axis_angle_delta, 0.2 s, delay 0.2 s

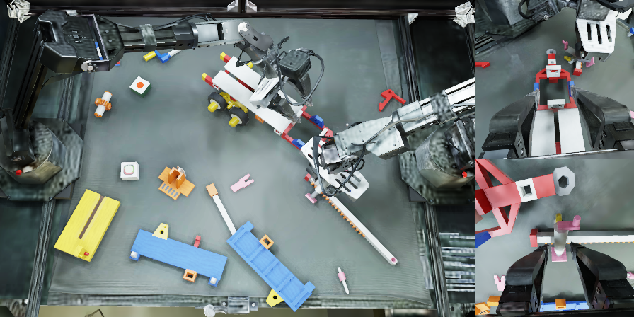R -60 -187 43, 1 -1 -100, -72 -70 0, 29. L 80 -133 125, -49 -64 -59, -80 59 2, 43. Camera -362 5 993, 35 0 -93, 1 -100 0

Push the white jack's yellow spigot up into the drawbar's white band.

right position: 0.0 -0.1 -0.1; rotation: -0.60 -0.12 0.79 0.3; gripper: 0.0
left position: 0.0 0.0 0.0; rotation: -0.06 0.51 -0.86 0.1; gripper: 4.4
